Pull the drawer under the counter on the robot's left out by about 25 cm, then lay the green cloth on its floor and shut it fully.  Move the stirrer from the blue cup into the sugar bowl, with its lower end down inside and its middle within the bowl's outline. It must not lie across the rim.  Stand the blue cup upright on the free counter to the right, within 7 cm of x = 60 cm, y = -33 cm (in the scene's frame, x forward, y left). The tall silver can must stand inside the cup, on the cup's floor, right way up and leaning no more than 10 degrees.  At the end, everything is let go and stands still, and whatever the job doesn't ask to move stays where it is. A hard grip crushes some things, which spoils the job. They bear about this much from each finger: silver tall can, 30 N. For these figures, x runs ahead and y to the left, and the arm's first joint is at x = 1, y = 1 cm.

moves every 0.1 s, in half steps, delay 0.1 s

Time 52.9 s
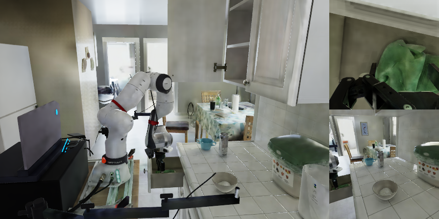C514 R496702582501600490472510595075e490533553

hold
hold
R501476503
R499456502
R498412499
R497374492
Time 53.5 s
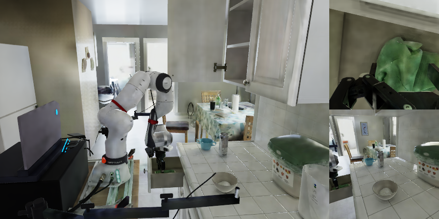C514 R497699584501600490472510595075e489530551

R492334490
R487308485499502497500
R473318487497506497500
R461338489494510493500
R461382489493512492500
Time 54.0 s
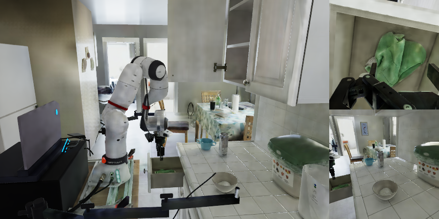C514 R495672586499600490474509596075e479512534

R468416492494510493500
R485452495498506495500
R499476497
R506490501
R509496504
